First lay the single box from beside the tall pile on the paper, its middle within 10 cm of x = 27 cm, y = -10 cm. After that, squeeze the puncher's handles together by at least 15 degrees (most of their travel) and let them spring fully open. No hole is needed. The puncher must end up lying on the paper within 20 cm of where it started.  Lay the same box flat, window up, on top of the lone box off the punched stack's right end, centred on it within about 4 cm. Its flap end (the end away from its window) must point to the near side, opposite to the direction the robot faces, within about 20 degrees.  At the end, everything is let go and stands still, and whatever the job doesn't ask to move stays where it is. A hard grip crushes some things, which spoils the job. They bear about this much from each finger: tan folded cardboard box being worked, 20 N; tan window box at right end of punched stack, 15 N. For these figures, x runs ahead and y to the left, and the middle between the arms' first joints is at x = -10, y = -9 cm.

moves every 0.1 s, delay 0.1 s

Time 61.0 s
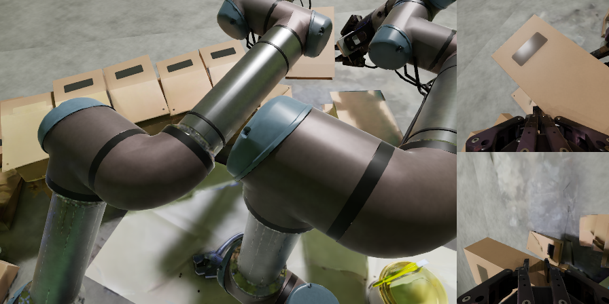C554 R573635433475583550502552415030 L538636442526591533560512421001

R511514514500497500500 L515515510501497499500
R510515514500496500500 L514516510500497499500
R509516514500496500500 L513516509500496499500
R508517514500496500500 L512517509499496499500
R508518514499496500500 L512518509499496499500
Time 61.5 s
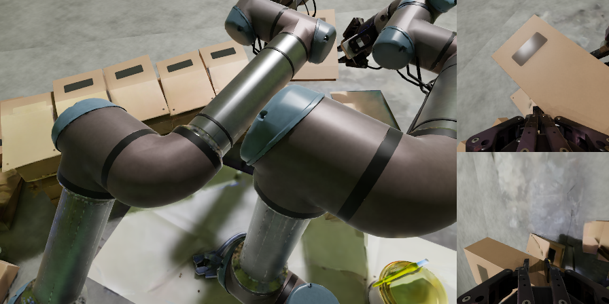C554 R577639437473583549506552415030 L542640445526590534563512423001

R507519514499496500500 L512518509499496499500
R507519514499495500500 L512519509499496499500
R507519514499495500500 L511519509500496499500
R506518513499495500500 L511518508500496499500
R505519513499495500500 L509518507499496500500
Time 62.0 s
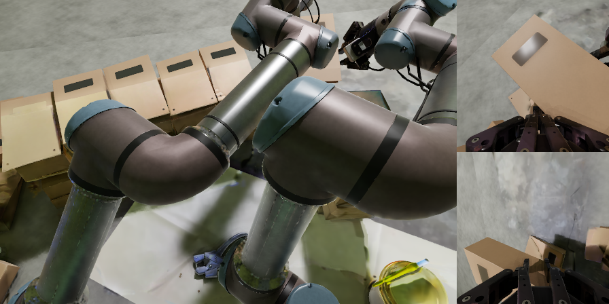C554 R580644441472583547509552415030 L545646448525591534566510426001

R503520512498495500500 L507519507498496500500
R501521512497495501500 L506519506498496500500
R500521512497495501500 L505520506497496501500
R499522512497495501500 L504521506497495501500
R499522512497495501500 L504521506497495501500
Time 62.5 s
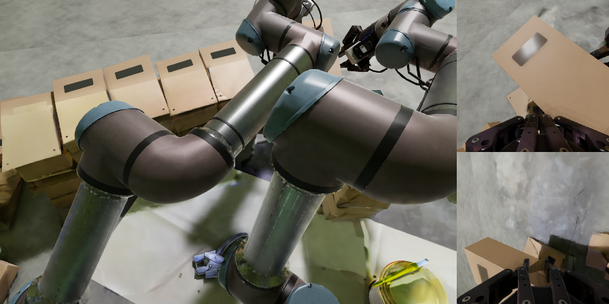C554 R582650445469584544513550414030 L546651450523591534569509429001

R499523512496495501500 L504522505497495501500
R498521511496495501500 L504520505497495500500
R497522511496495501500 L502520504497495501500
R495522510496494502500 L501520504496495501500
R494523510496494502500 L499520503496495501500
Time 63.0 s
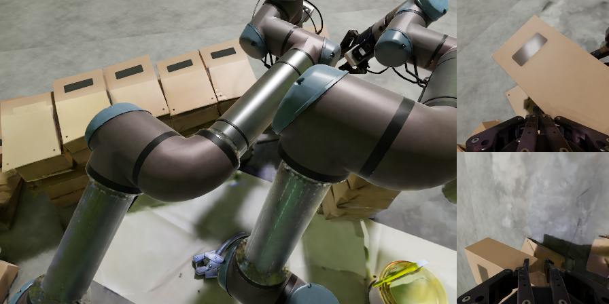C554 R583656448466585540517547414030 L547657451520593532573508432001

R493523509495494502500 L499520503496495501500
R492523509495494502500 L498520503496495502500
R492524509495494502500 L497520503496495502500
R491524509495494503500 L497521503495495502500
R491523508495495503500 L497520503496495502500
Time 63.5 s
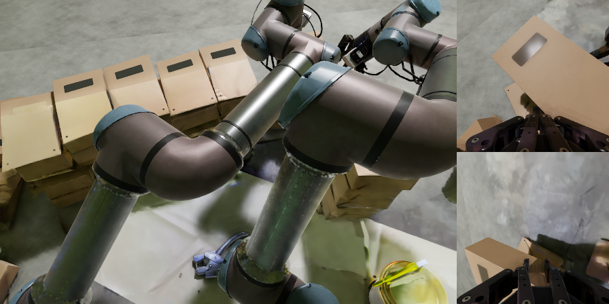C554 R582663451463586534521544413030 L546663452516594529576507436001

R491523508495495503500 L497519502496496502500
R490523507495495503500 L496519502496496502500
R490523506495495503500 L495519501496496502500
R489523506495495503500 L495519501495496502500
R489524506495495503500 L495520501495495502500
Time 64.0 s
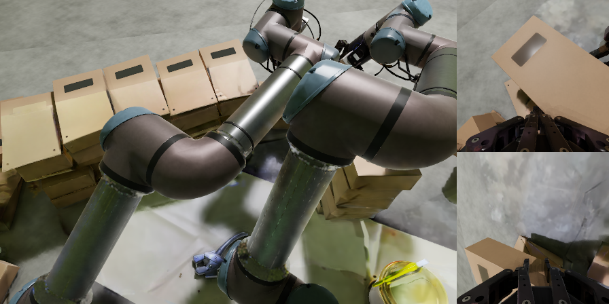C554 R580669454459587528524540412030 L544669452513596526579506439001

R489524506495495503500 L494520501495495502500
R489524506495495502500 L494520501495495502500
R489523506496495502500 L495519501496496502500
R489523505496495502500 L495519501496496502500
R489523504496496503500 L495519501496496502500
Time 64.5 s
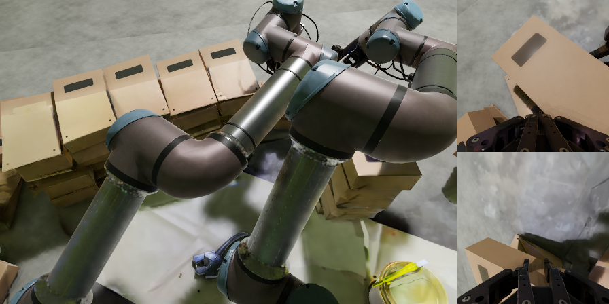C554 R578676456455587522528537411030 L542675453509597521582505443001

R489523504496496503500 L494520501496496502500
R488524503496496503500 L494520501496497502500
R488524504496496503500 L494520501496497502500
R488524504496496503500 L494520501496497502500
R488524504496496503500 L494520500497497502500
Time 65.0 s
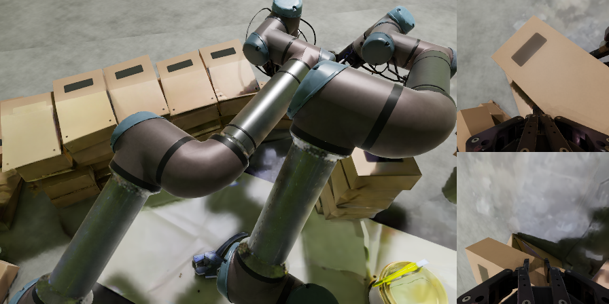C554 R576683457452586517530535411030 L540680453506598517584505446001

R489523503496496503500 L495519500497497502500
R490522502496497502500 L496519500497497502500
R491521502497497502500 L497519500498497502500
R492519501497498502500 L497518501
R493518501498498501500 L498516501
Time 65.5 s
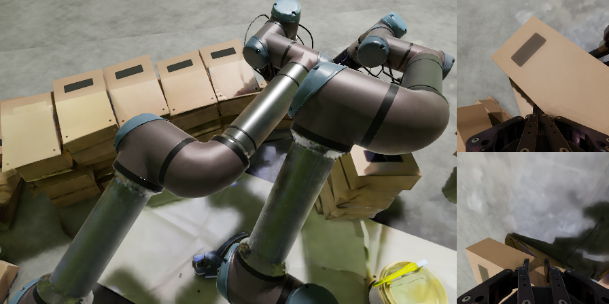C554 R574689458450586513532532411030 L538686453503599515585505448001

R493516500 L498515501499499500500
R494515500 L499515501
R494513500499499501500 L499514501499499500500
R494513500 L500513500
R494512500 L500512500
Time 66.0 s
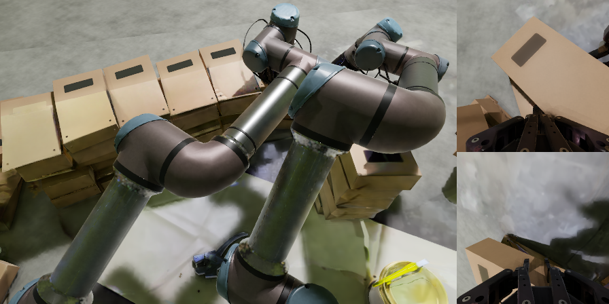C554 R573694459449585511533531411030 L538690453502599514586505449001

R494511500498499501500 L500511500
R495510500 L500510500499500500500
R495509500 L500509500
R495508500 L500507501
R495507499 L500507501499500500500
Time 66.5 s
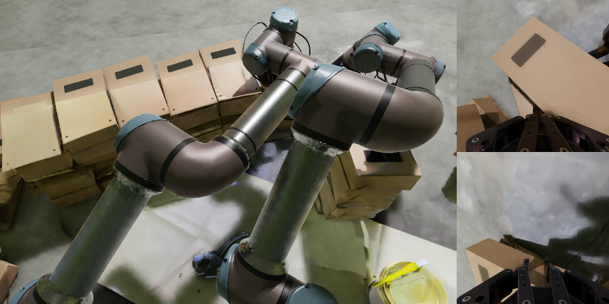C554 R573697459449585510533531411030 L537692453502599513586505450001

R495506499 L500507501
R496506499 L500506501
R496506499 L500505500
R496506499499499501500 L501505500
R496506499 L501505500500499500500
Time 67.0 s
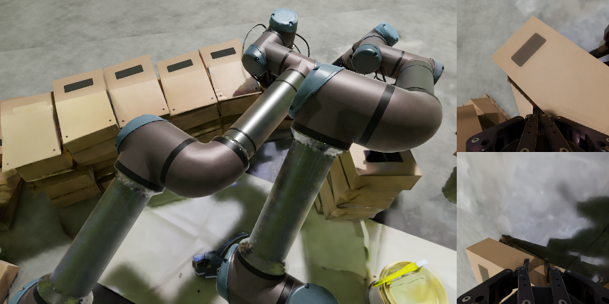C554 R572698459449585510533530411030 L537694453501599512586505450001

R496506500 L501505501
R495506500 L501505501
R495505500 L500505501
R495505500 L500506501
R495505500 L500506500
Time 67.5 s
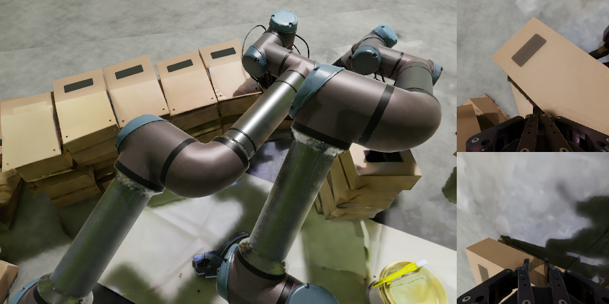C554 R572699459448585509534530411030 L537695453501599512587505450001

R495505500 L501505500
R496505499 L501504501
R496504499 L501502501
R496503499
R496502499
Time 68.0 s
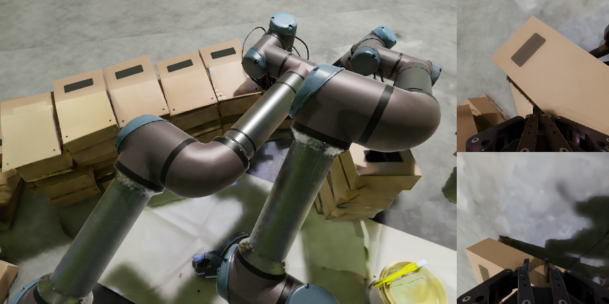C554 R572700459448585509534530411030 L537696452501599512587505451001

R496502499
R496502499
R496502499
R496502499
R496502499
R496502499
R496502499
R496502499
R500502500 L497500499
R504502501 L492500498
R504501502 L492497498
R506501502 L493492499
R505501501 L495484500
R503501500 L498476501
L503469502501500498500
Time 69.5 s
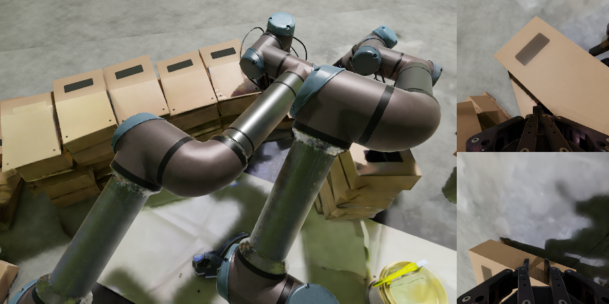C554 R573701460448585509534530411030 L535696452501599512587505450001

L507463504501500497500
R498501499499499501500 L508468504502500497500
R495500498499499502500 L508474504502500497500
R490500497498499504500 L506486503
R486499496498499505500 L504493502
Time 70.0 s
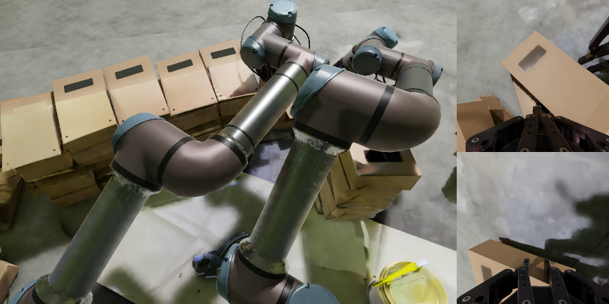C554 R573701459447585508534530411030 L537686453504599513587503450001

R482499495498499506500 L503497501
R479499494498499507500
R477499494498499507500
R477499493497499508500
R478499493498499507500
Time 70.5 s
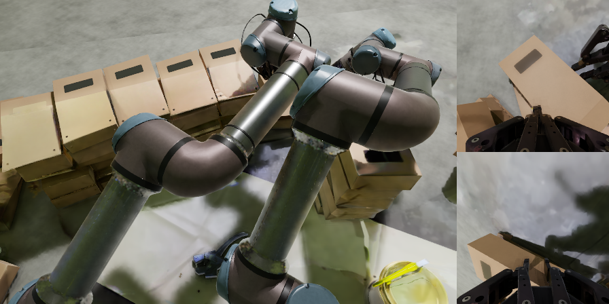C554 R569700458442581506533530411030 L538685453504599514587503451001

R480499494498499506500
R484500495498499505500
R487500496499499504500
R491500497
R494500498
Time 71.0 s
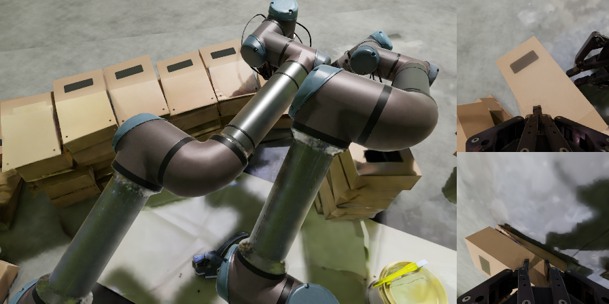C554 R564700457437578505532531410030 L538685453504599514587503451001

R495501499
R497501499
R497501499
hold
hold
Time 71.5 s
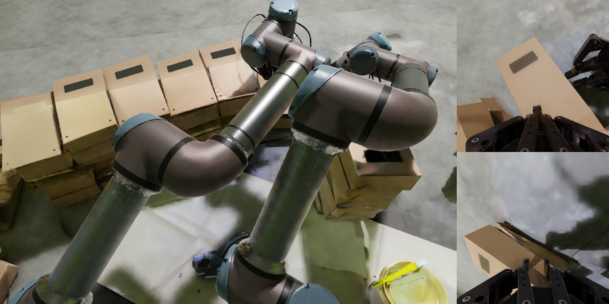C554 R562700456436577504532531410030 L538685453504599514587503451001

hold
hold
R501499501
R501498501
R501498501
R501498501
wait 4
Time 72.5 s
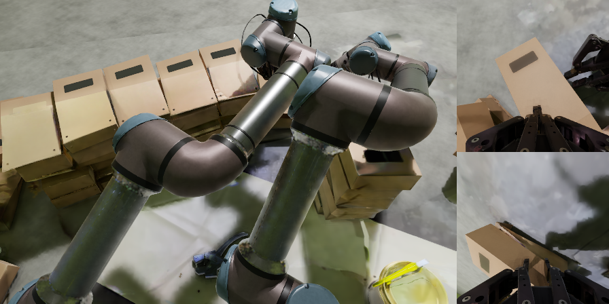C554 R562700457436577504532531411030 L538685453504599514587503451001

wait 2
R504500501 L500498500
R509499502 L500497500
R512491503 L505487503501501495500
R515485504 L511476505503502489500
R512480503 L520462509506504480500
R509476502 L528449513509506472500
R507476501 L535442515511508465500
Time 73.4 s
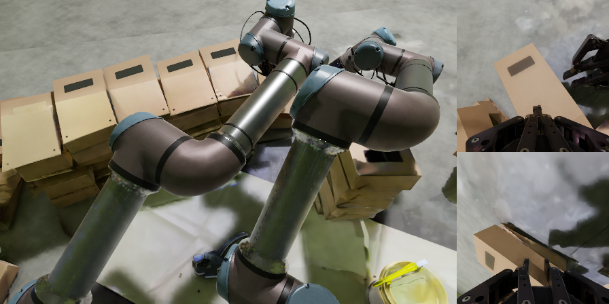C554 R565696457436577504532531411030 L540681454512598515586497449001

R506475500500501499500 L539437516513509461500
R506474500 L542433517515509459500
R507475499501502498500 L543431517516509458500
R509475498502503497500 L543430516517509458500
R511474497503503496500 L542429515518509459500
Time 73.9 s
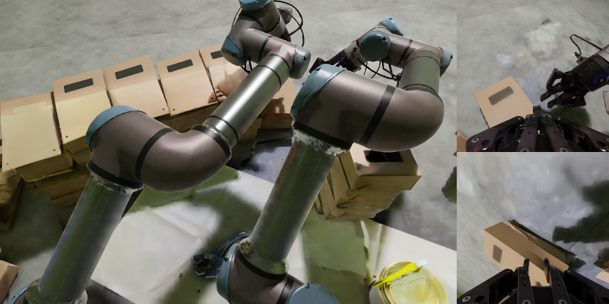C554 R567689457437578505532531410030 L553663458551583523575471440001

R516471495504505495500 L541428513519508462500
R520469493506506494500 L540429512519508464500
R528462491508508491500 L530441505516506479500
R536456488510511489500 L521446498514504493500
R540453488512512487500 L500472487508501516500
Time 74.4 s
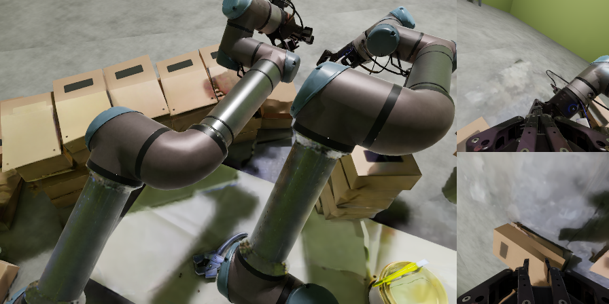C554 R572679456442581512529534410030 L565641462579553530556457429001

R542452488512513487500 L484495478502499535500
R539456489512512488500 L467514473498497547500
R536460490511512489500 L456533471495495553500
R532465491510510490500 L452544472494495550500
R529469492509509491500 L452546475494496545500
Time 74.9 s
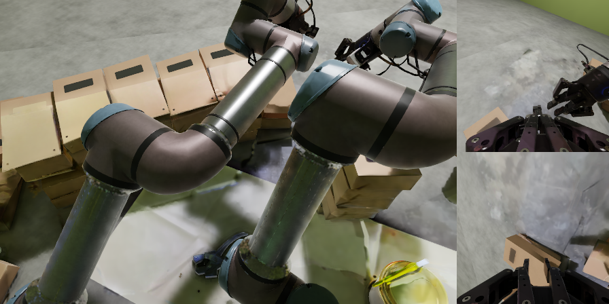C554 R584665452456585528522541411030 L561642457557575533567480429001

R524475493508508493500 L457543480495497536500
R521479494507507494500 L463540485496497528500
R516484496505505495500 L472532490498498519500
R512488497504504497500 L479526493499498513500
R508493498502503498500 L487517496500499508500
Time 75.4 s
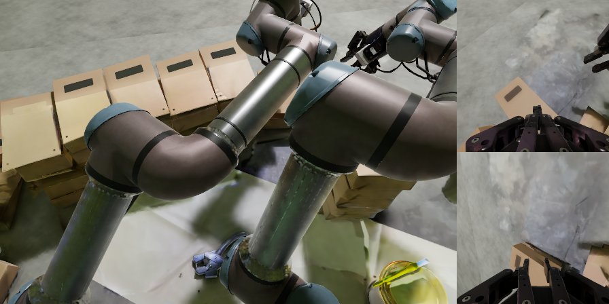C554 R590657450465586538519546413030 L548655452526591531573503432001

R505496499 L492510497500500504500
R503499499 L496505498
R502500499 L498501499
hold
hold
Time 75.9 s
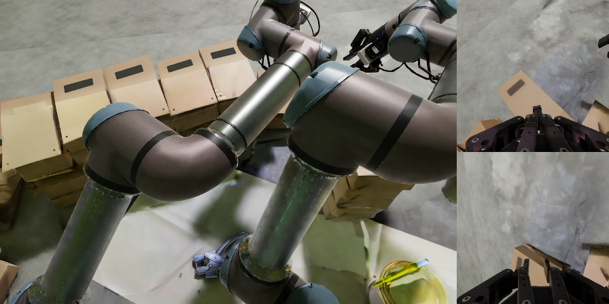C554 R592656450467586539518547413030 L545659451521593531573507432001

L500498501
hold
hold
hold
hold
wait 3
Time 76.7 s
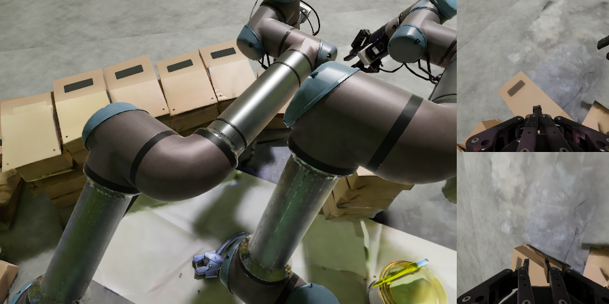C554 R592656449467586540517547413030 L546658451521592532573507432001

L500502499
L500503499
L500502499
L500502499
L500502499
hold
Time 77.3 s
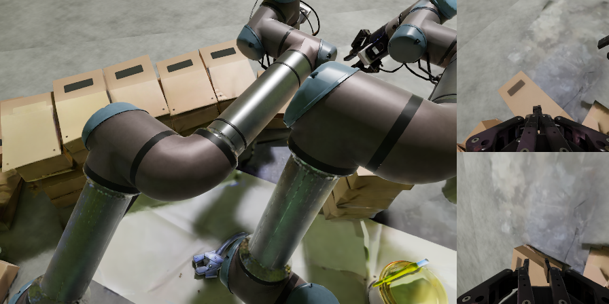C554 R592656449467586540517547413030 L545658451521593532573507432001

done
